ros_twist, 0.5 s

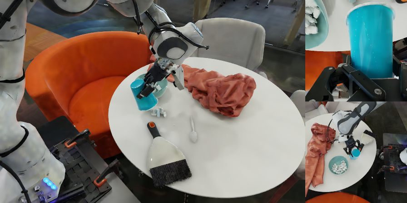R 466 39 135, -39 43 -81, -76 -65 1, 68. Camera 28 -496 701, 51 54 -67, 72 -69 -1

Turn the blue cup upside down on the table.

twist: {linear: {x: -0.078, y: 0.080, z: -0.008}, angular: {x: 0.31, y: 0.23, z: -0.18}}
gripper: {position: 0.067}
